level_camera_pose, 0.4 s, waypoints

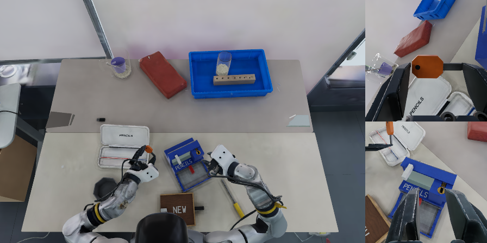R 80 826 246, -66 55 51, 61 0 79, 24. L -120 890 285, 38 25 89, 54 72 -43, 53. Camera 1039, 0 91 42, 100 0 0
R520707312434555551561500579024 L470723321538525589554572457053

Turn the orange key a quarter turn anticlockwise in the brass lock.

L491716315566504575521595477042
